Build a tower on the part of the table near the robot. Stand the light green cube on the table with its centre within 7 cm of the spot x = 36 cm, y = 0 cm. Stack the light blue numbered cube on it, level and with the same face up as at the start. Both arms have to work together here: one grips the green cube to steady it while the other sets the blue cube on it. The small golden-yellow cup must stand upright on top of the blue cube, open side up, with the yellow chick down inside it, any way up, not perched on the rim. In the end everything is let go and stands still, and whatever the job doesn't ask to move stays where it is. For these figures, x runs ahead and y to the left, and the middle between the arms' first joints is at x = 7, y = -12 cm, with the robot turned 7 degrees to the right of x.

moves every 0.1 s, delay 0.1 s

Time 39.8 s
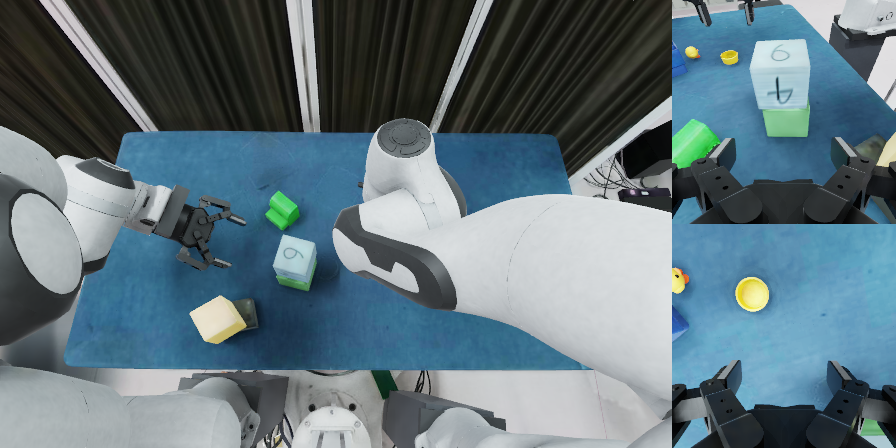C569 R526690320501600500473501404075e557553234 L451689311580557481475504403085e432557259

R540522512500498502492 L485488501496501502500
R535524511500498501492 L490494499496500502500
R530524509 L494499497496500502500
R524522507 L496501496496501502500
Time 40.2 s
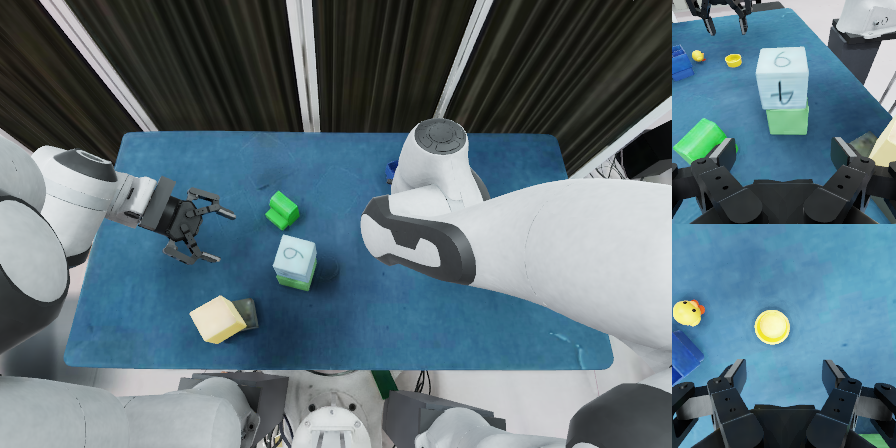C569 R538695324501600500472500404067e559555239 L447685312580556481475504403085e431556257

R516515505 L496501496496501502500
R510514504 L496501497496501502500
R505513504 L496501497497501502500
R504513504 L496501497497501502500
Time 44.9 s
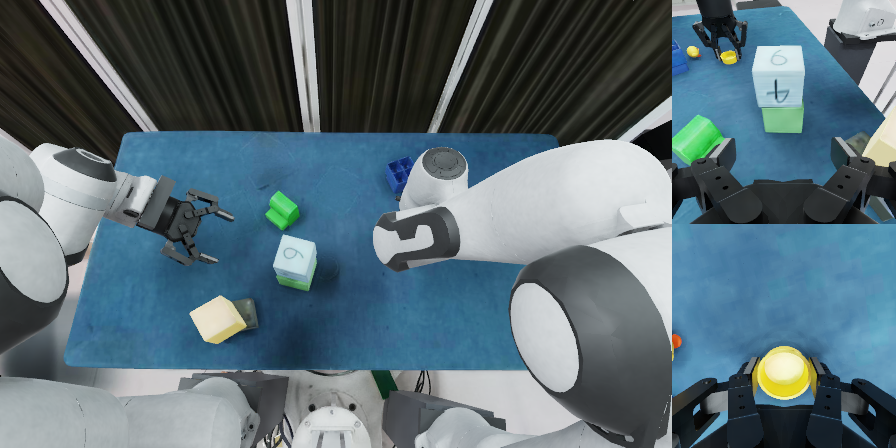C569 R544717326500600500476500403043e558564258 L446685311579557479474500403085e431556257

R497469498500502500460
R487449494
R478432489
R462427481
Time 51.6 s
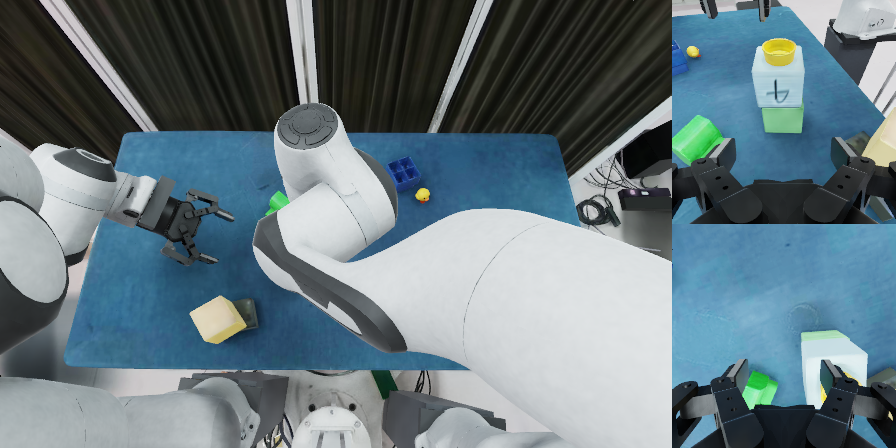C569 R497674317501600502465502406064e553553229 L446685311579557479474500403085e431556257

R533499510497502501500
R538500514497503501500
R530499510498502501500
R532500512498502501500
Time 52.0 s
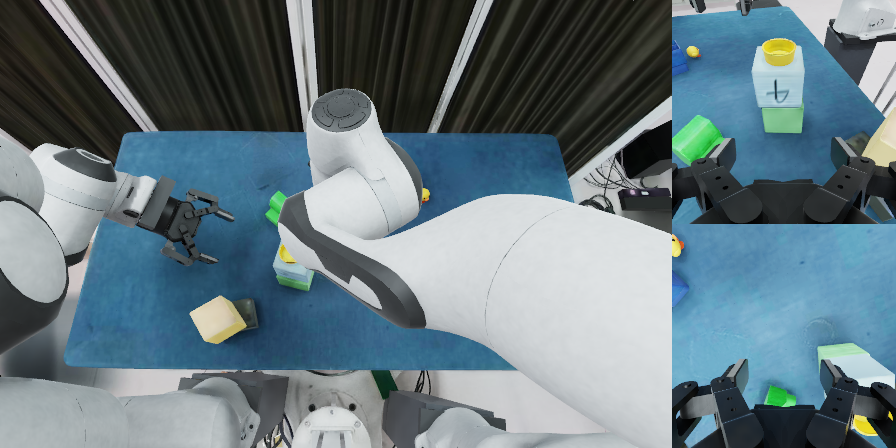C569 R505674321501600502461502408064e554553230 L446685311579557479474500403085e431556257

R533502514498502501500
R538503517498503501500
R529503513
R530503516498501501500
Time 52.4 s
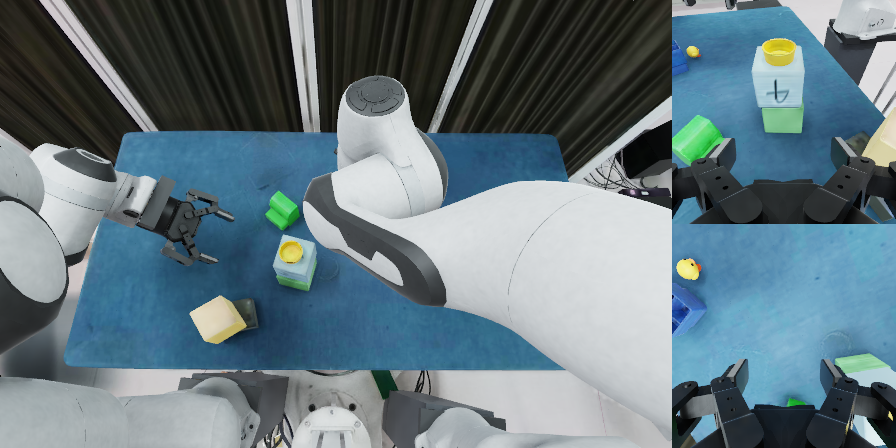C569 R515675326501600501457502410064e556553231 L446685311579557479474500403085e431556257

R531503520499502502500
R535503524499502502500
R527503520
R529503522499501501500
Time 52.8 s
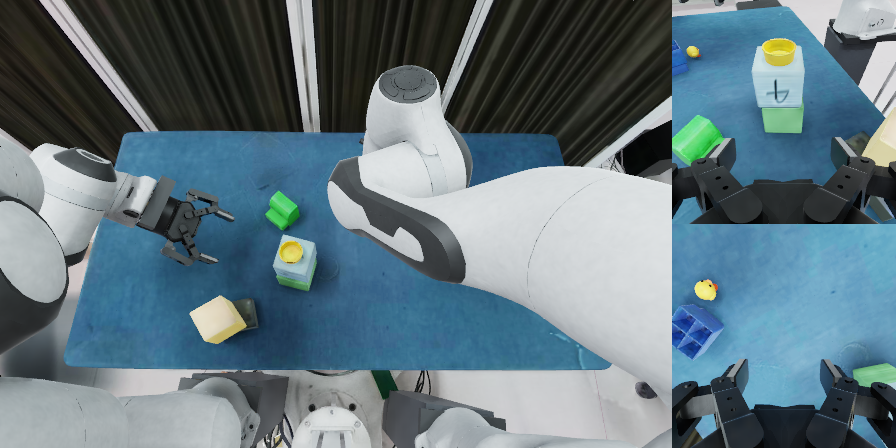C569 R525676331501600501453501412064e557553233 L446685311579557479474500403085e431556257

R530504523499502501500
R535504527499503501500
R528503522
R530506523499501501500
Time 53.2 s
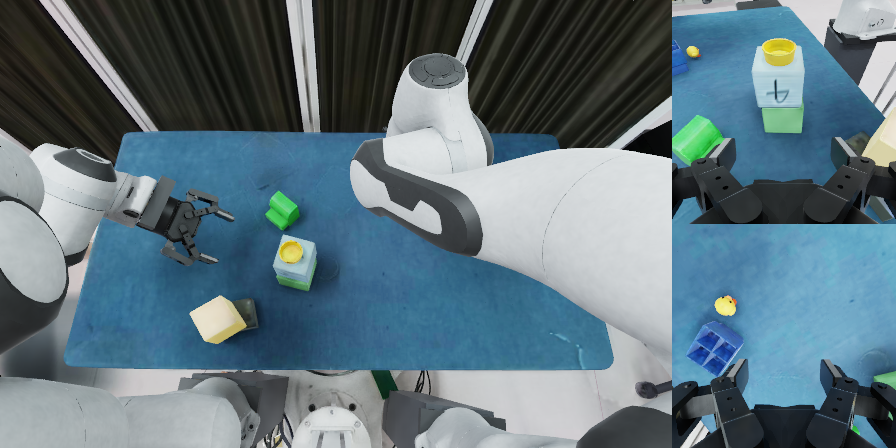C569 R534677336501600500448501414064e559554237 L446685311579557479474500403085e431556257

R531509523499501501500
R535511526500502501500
R536519527500503500500
R536526527500503500500
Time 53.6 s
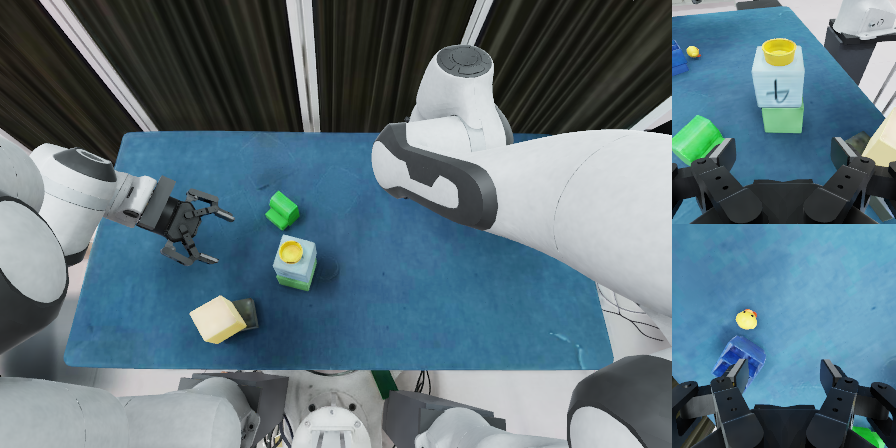C569 R544679342500600500444501417064e560556242 L446685311579557479474500403085e431556257

R533531525499503500500
R526538521499503501500
R519540518499502501500
R514538515499502501500
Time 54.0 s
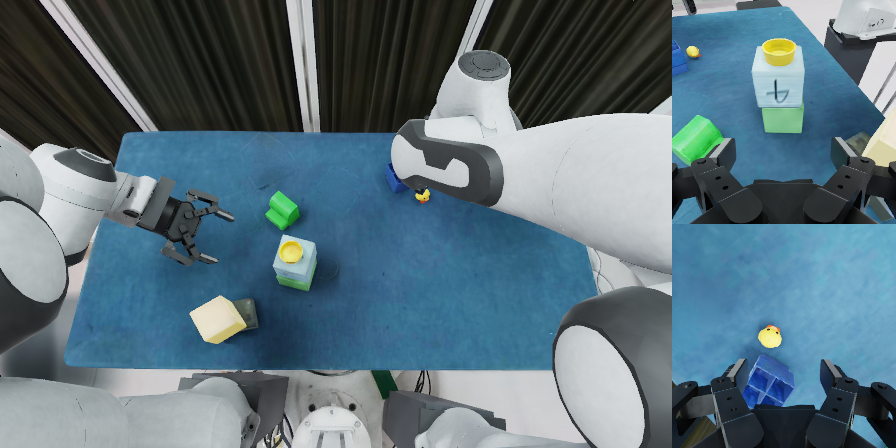C569 R553688348500600500439501421064e562559250 L446685311579557479474500403085e431556257

R510533512
R507521510
R505516508
R503513507500500500500
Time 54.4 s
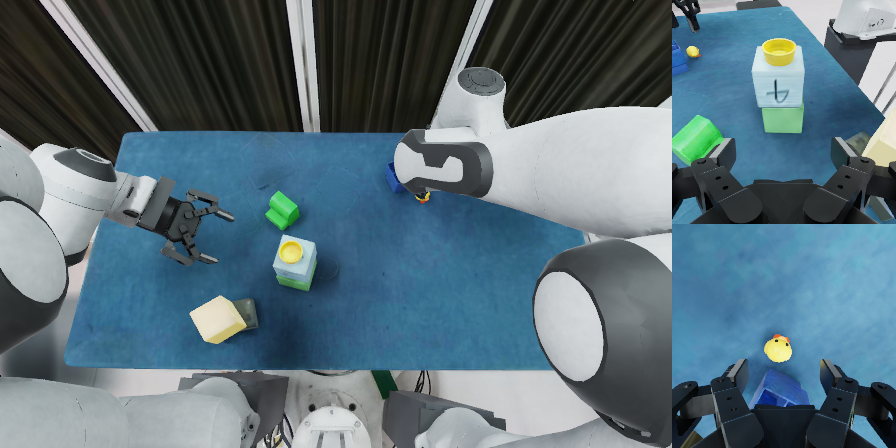C569 R556698350500600499437500422064e562563258 L446685311579557479474500403085e431556257

R503512506
R503511505
R503511505
R503510505
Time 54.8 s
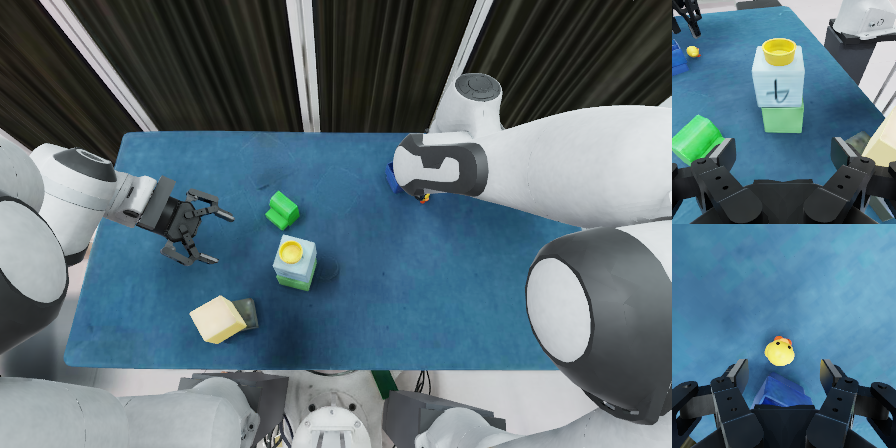C569 R556702350500600499437500422064e563565260 L446685311579557479474500403085e431556257

R503510505
R504510504
R504507504
R503504504
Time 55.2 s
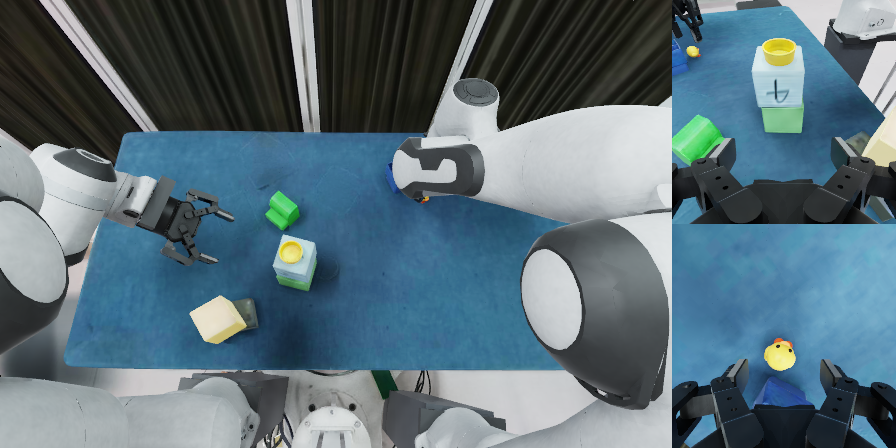C569 R556705350500600499437499422064e563566262 L446685311579557479474500403085e431556257

R503501504
R503500505
R503499504
R503499504
R503500504
R503500503
R503500503
R503500503
R503500503
R503500503
R502500503
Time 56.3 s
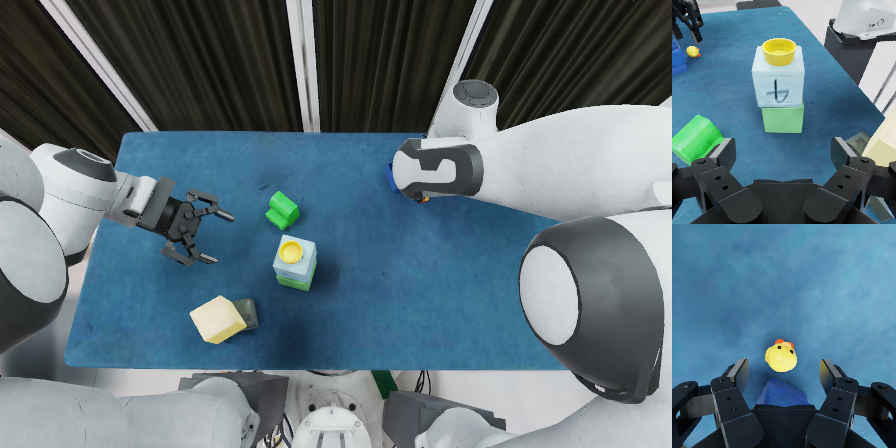C569 R556706351500600500437500422064e563567263 L446685311579557479474500403085e431556257

R502500502
hold
hold
hold
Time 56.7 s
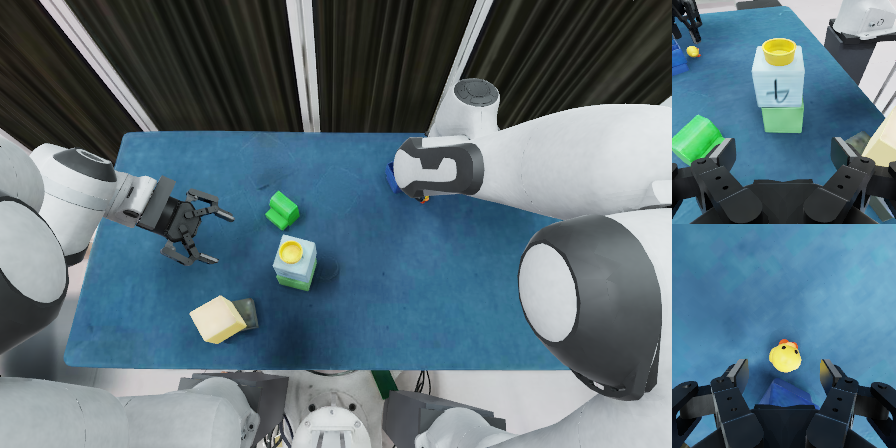C569 R557706352500600500437500422064e563567264 L446685311579557479474500403085e431556257

hold
R499509499
R498518499
R498524500
R498526501
R498523502
R498518503
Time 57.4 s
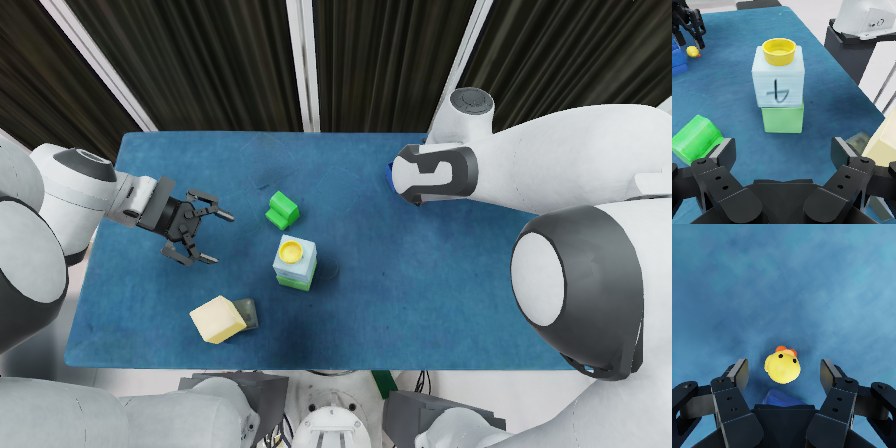C569 R557712351500600499437499422064e563570266 L446685311579557479474500403085e431556257

R499511503
R499505503
R499501503
R499499502
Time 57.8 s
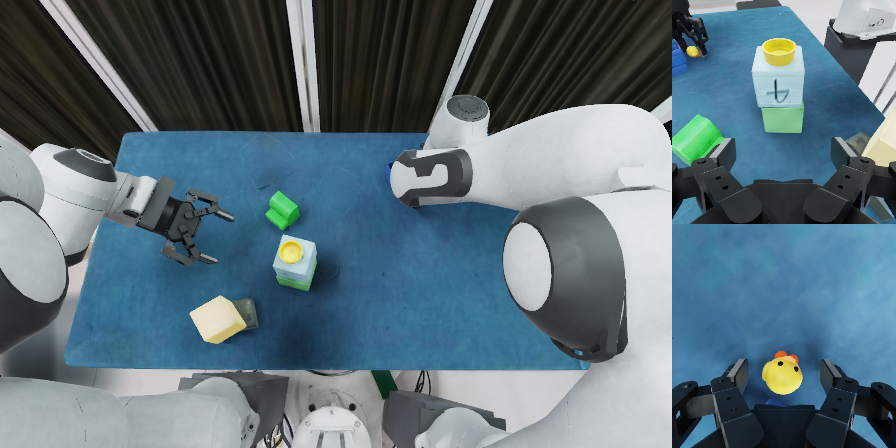C569 R557716351500600499437499422064e563572269 L446685311579557479474500403085e431556257

R499499502501500500460
R499499501501500500460
R499499501501500500460
R499500500501500500460
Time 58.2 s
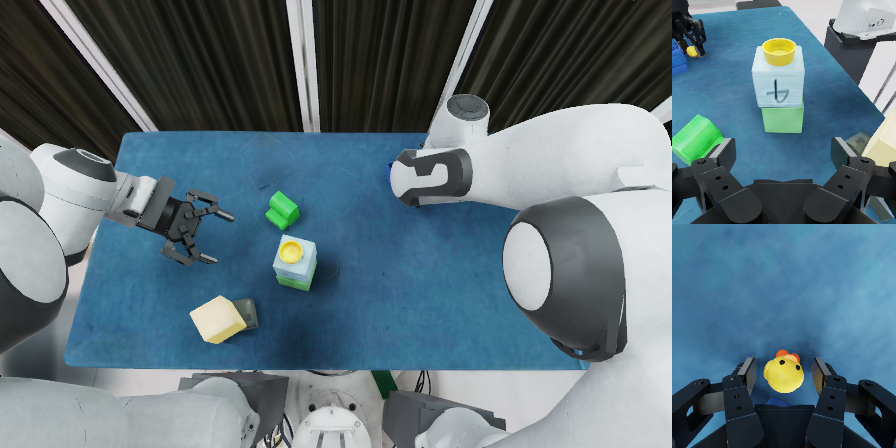C569 R556716351500600499437499422046e563572269 L446685311579557479474500403085e431556257

R499500500501500500460
R499500500501500500467
R502498495501500500467
R504496491501500500467
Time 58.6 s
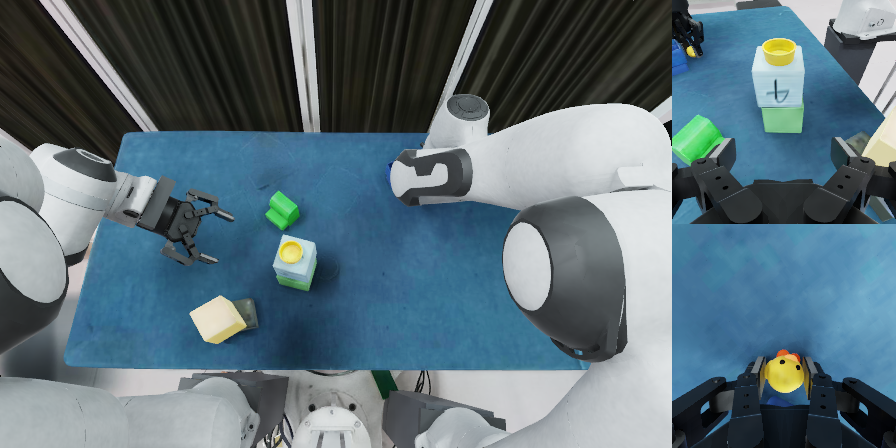C569 R557716352500600499437499422033e563572269 L446685311579557479474500403085e431556257

R505492489
R505488487
R502473487
R500459488
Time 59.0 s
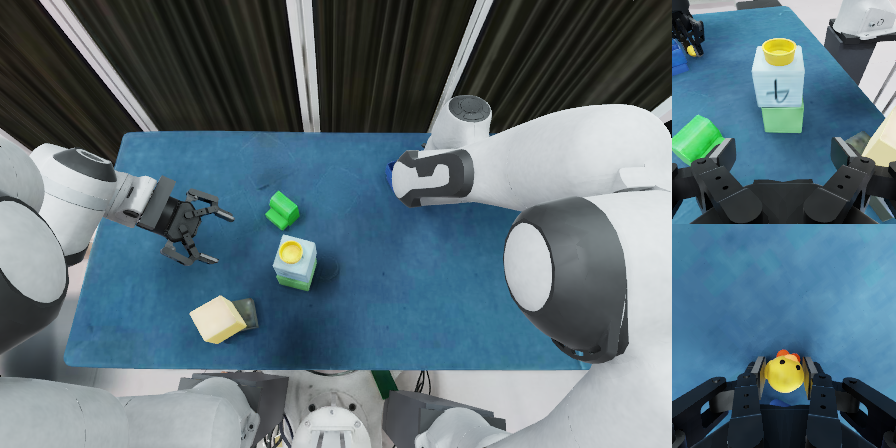C569 R558715351500600499437500422033e563571268 L446685311579557479474500403085e431556257

R490442483
R481430477
R466430467
R454435459
